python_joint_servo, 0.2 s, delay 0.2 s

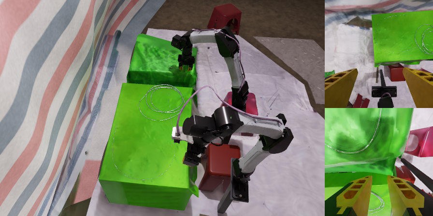R joints -29 119 92 -63 0 59, 340 -422 50, -1 0 -100, -100 -3 1, 31. L joints 14 77 98 -84 7 10, 272 275 302, 45 -2 -89, 2 -100 3, 94. Camera 283 762 1192, 10 -60 -80, -99 -17 0
right.servo_j([-0.513, 2.073, 1.599, -1.101, 0.001, 1.027])
right.gripper.move(0.031)
left.servo_j([0.241, 1.352, 1.708, -1.473, 0.125, 0.181])
left.gripper.move(0.094)

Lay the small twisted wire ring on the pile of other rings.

right.servo_j([-0.641, 2.202, 1.831, -1.211, -0.006, 1.008])
right.gripper.move(0.032)
